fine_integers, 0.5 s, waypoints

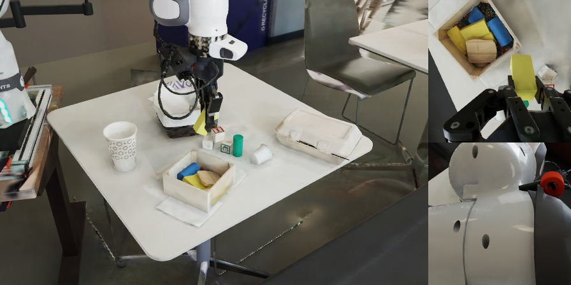R 566 -310 162, -1 -2 -100, -19 98 -2, 30. Camera 428 -1177 684, 15 81 -57, 99 -17 1
56644,-30955,16161,2980,-31143,356,3019

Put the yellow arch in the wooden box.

54821,-36592,14504,3613,-27700,1022,1
